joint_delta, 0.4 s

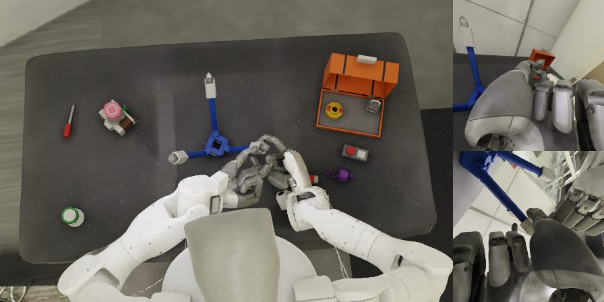R joints 20 -52 29 106 -65 -50 16, 415 -87 141, 47 88 -9, -88 47 -1, 37, tips -50 -75 197, -47 -119 196, -23 -77 97, -4 -81 91, 15 -88 82. L joints 29 -31 36 114 79 -36 6, 392 -93 203, 76 -62 20, -49 -74 -45, 32, tips -45 77 198, -43 117 197, -21 75 100, -1 76 94, 18 83 84. Camera 75 26 1538, 24 -2 -97, -10 -100 0

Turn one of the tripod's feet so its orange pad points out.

R471526542493459522476499 L509511500489502495501502t500500500i500500500
